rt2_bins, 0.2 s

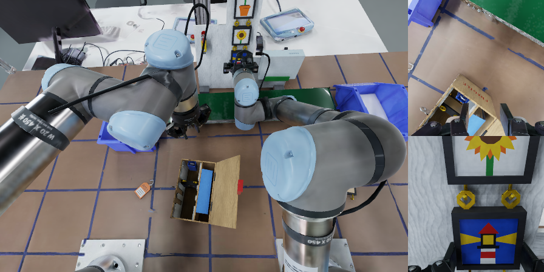R 830 -150 179, 89 -4 -45, -4 -100 1, 72. L 437 43 289, 0 0 -100, 50 -87 0, 40. Camera 183 -26 814, 41 5 -91, -1 -100 -6

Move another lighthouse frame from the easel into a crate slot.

0 125 128 130 129 135 128 82 128 128 128 128 128 128 138
